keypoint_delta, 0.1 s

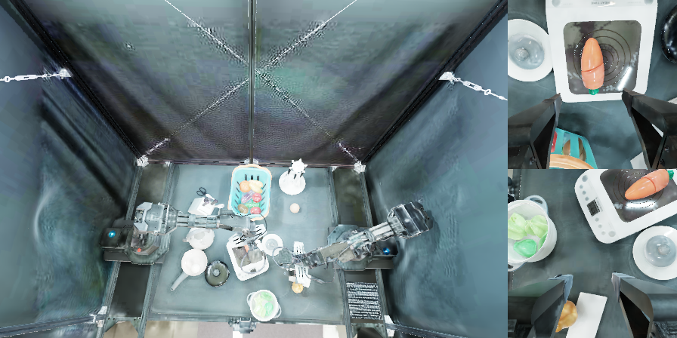R 144 1110 100, -50 86 -10, 4 13 99, 38. L -6 1130 204, 4 99 -14, -92 -1 -39, 65. Camera 1248, 1 90 44, 100 -1 0

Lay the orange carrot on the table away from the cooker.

R500500500500500505499499496 L499503498501499501501499501
